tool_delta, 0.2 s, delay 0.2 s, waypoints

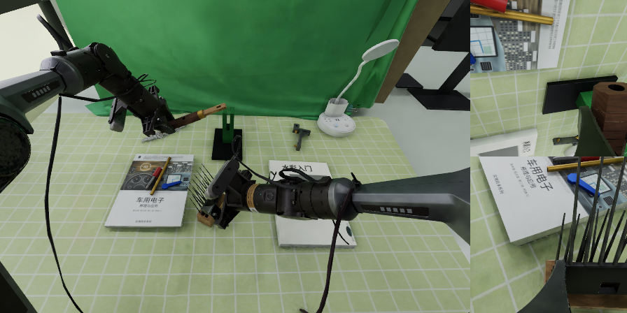R -33 447 274, -67 63 39, 43 -10 90, 73. L -167 373 450, 40 88 26, -11 -24 97, 28. Camera 515, 3 74 67, 100 -4 0

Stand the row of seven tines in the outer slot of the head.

R509497498502505499459 L500501500499500501472
